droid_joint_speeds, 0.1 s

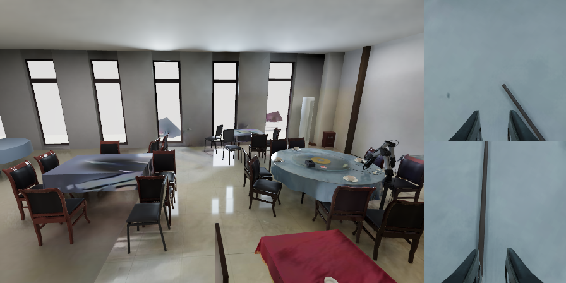R joints 43 105 55 -26 27 48, 307 -221 5, 47 -19 -86, -18 -98 12, 22. L joints -50 117 74 -41 -28 -39, 310 153 8, 42 22 -88, -10 -95 -28, 23. Camera 17 3953 1235, 67 -69 -25, -72 -70 0

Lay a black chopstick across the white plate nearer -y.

[-0.02, 0.22, -0.08, 0.32, -0.02, 0.08, 0.78, -0.28, 0.21, 0.45, 0.14, 0.32, -0.58, 0.78]
